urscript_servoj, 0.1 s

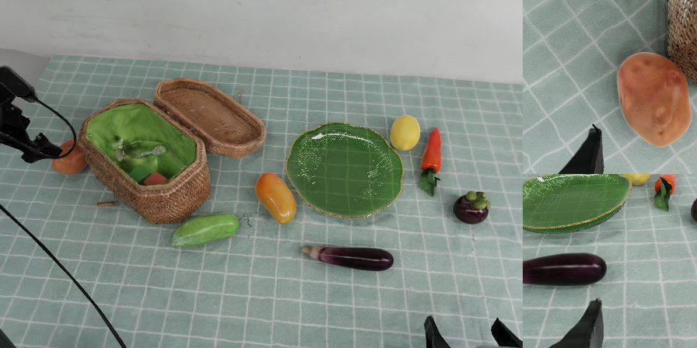R joints 3 -1 1 8 26 -3, 168 -279 117, 92 10 -38, 7 -99 -9, 99. L joints 33 116 -102 -28 66 77, 443 478 134, 43 -20 -88, -56 -82 -9, 96. Camera -14 3 739, 56 6 -82, 10 -99 0
servoj([0.0535, -0.0187, 0.0093, 0.1387, 0.4621, -0.0491]) # right
rq_move(0) # right
servoj([0.5737, 2.0332, -1.7792, -0.4839, 1.1564, 1.3498]) # left
rq_move(9) # left

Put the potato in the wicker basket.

servoj([0.5838, 2.0605, -1.8007, -0.5146, 1.1695, 1.3790]) # left
rq_move(7) # left
